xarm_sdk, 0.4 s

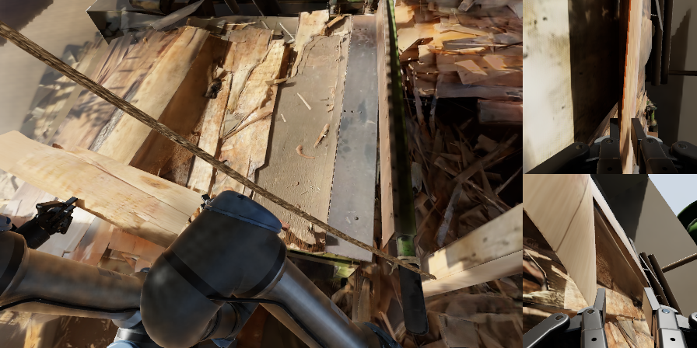R 433 213 153, 65 75 -10, 39 -22 89, 34. L 346 637 176, 94 -11 -32, 32 -4 95, 13. Camera 161 -121 861, 48 22 -85, 23 -97 -12
right.set_servo_cartesian([433.3, 213.1, 152.6, 96.4, -26.1, 136.2])
right.set_gripper_position(332)
left.set_servo_cartesian([345.6, 637.4, 175.8, 108.9, 0.0, 83.0])
left.set_gripper_position(129)

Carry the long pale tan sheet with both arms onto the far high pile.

right.set_servo_cartesian([414.0, 196.3, 160.5, 106.1, -25.9, 130.3])
right.set_gripper_position(331)
left.set_servo_cartesian([343.4, 636.9, 162.6, 113.1, 0.3, 83.0])
left.set_gripper_position(317)
